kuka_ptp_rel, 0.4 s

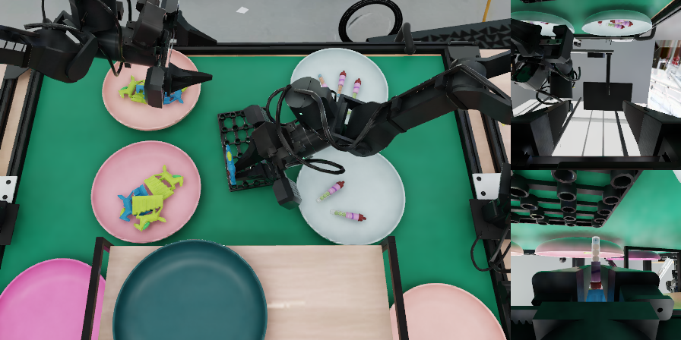R joints -19 115 50 35 -34 -17, 65 16 61, -28 87 -40, -95 -31 -1, 10. L joints 47 101 49 37 50 11, 228 61 170, -8 -98 -18, 100 -8 -1, 67. Camera -220 -14 749, 39 -1 -92, -1 -100 0

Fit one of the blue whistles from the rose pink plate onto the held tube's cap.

R: PTP_REL {A1 -0.42, A2 1.85, A3 -0.10, A4 1.54, A5 -1.15, A6 -0.15}
R: GRIP(0.0)
L: GRIP(68.3)
